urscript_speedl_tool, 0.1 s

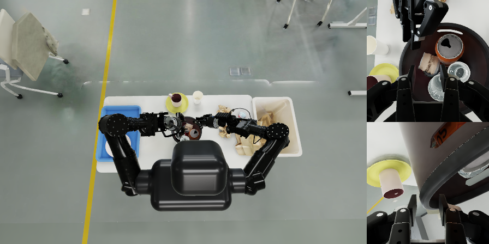R 82 1125 357, -71 65 28, -61 -36 -70, 32. L 14 1062 306, 47 86 19, 2 20 -98, 40. Camera 1375, 0 96 29, 100 0 0

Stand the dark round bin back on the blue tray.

speedl(in_tool([-0.029, 0.013, -0.187, 0.04, 0.01, 0.09]), a=5) # right
rq_move(111) # right
speedl(in_tool([-0.028, 0.241, -0.004, -0.42, 0.84, 0.33]), a=5) # left
rq_move(151) # left
